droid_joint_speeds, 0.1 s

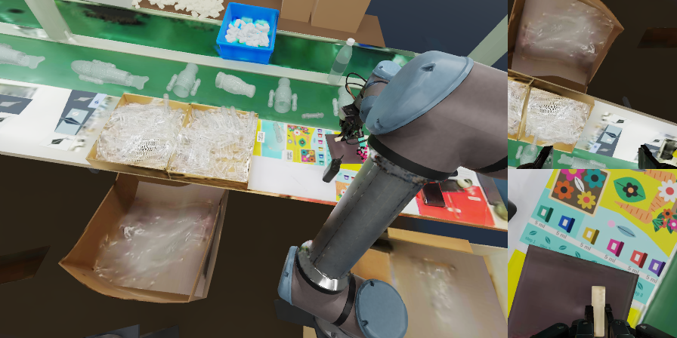R joints 54 -63 103 -130 -89 47, 560 -544 39, 1 0 -100, 99 13 1, 14. L joints 72 -127 112 -103 -82 -15, 373 365 430, 49 -1 -87, 0 100 -1, 87. Camera 73 -3 757, 47 -18 -86, -21 -97 9

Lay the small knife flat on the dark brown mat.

[-0.01, 0.04, 0.02, -0.06, 0.00, -0.01, 1.00, 0.00, 0.00, 0.00, 0.00, 0.00, 0.00, 0.00]
